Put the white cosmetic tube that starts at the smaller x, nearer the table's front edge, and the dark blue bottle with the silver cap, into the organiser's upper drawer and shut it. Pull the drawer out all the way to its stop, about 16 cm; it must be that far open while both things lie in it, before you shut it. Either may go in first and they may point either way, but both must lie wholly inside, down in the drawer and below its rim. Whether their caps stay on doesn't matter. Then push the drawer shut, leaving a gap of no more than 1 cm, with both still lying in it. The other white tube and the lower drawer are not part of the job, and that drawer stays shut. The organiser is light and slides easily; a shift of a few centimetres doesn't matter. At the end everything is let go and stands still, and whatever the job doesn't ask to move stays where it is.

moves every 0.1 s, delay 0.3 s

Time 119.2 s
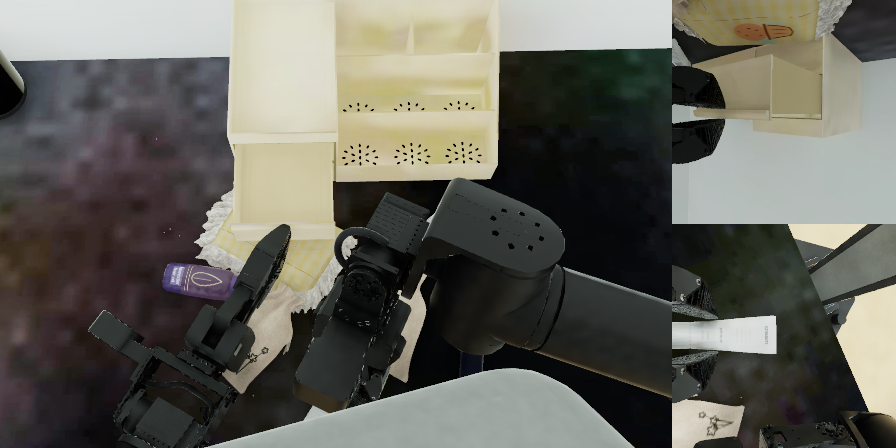C570 R502696274482591463410500543033e591632262 L487688319548500588500400500009e426649190

R512492505 L503500481
R505496501 L502500489e493496496
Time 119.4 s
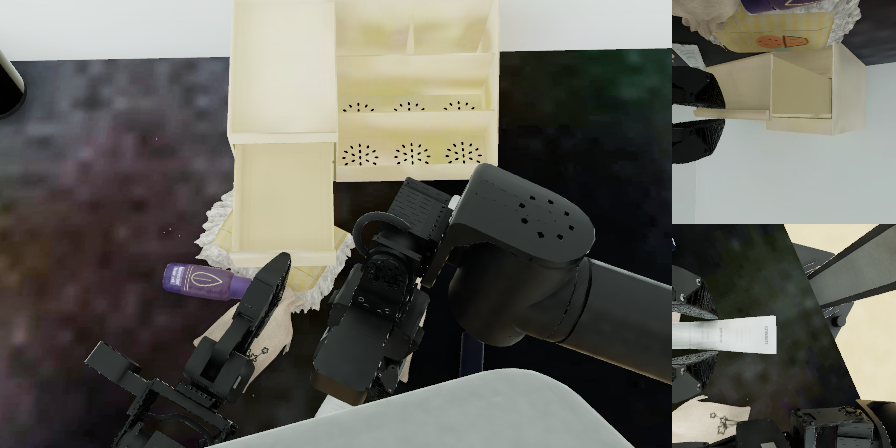C570 R505692275482591463410500544033e594629262 L487688311548500588500400500009e425647184

R502498500 L502500495e494498500
L502500498
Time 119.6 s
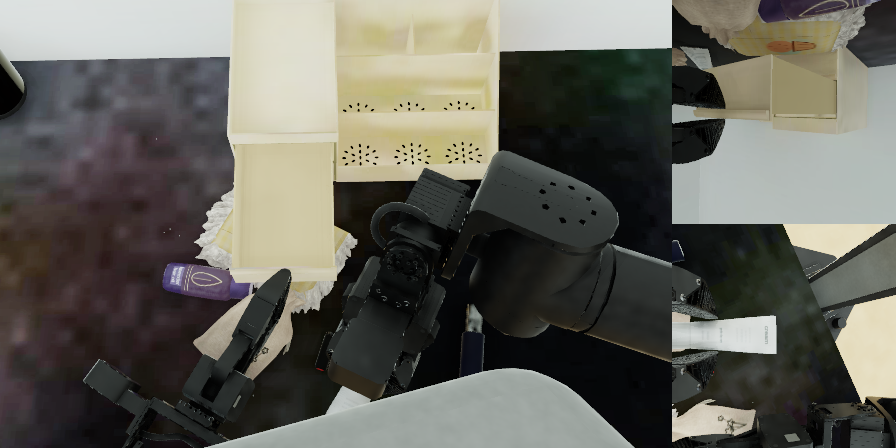C570 R508690276482591463410500544033e597626264 L487688307548500588500400500009e425645181

L502500499
hold
